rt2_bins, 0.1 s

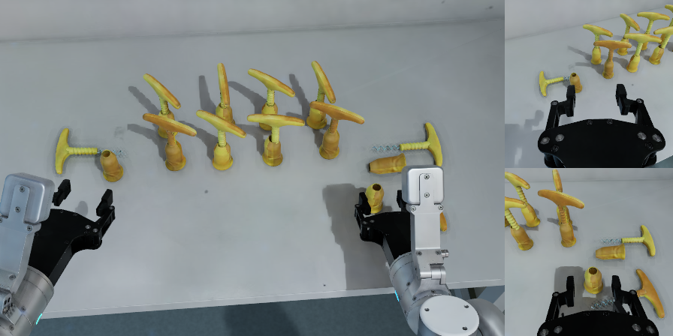R 580 -190 73, 90 7 -43, 8 -100 1, 45. L 536 197 167, 92 -24 -31, -26 -97 -1, 47. Camera 149 1 870, 52 -1 -85, -1 -100 1

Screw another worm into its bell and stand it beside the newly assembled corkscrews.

0 128 128 128 128 128 128 90 128 128 128 128 128 128 83
